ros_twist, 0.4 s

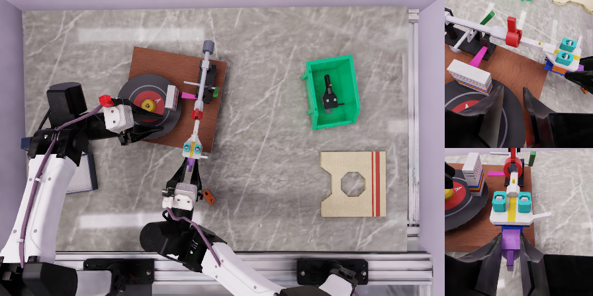R 325 84 128, 98 -16 -10, -16 -99 1, 20. L 419 160 157, 15 -95 -26, -97 -19 14, 24. Camera 359 1 856, 0 1 -100, 0 -100 -1

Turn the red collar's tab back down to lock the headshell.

right_twist: {linear: {x: 0.000, y: 0.000, z: -0.001}, angular: {x: 0.00, y: 0.00, z: 0.00}}
right_gripper: {position: 0.000}
left_twist: {linear: {x: 0.000, y: 0.000, z: 0.000}, angular: {x: 0.00, y: 0.00, z: 0.00}}
left_gripper: {position: 0.024}
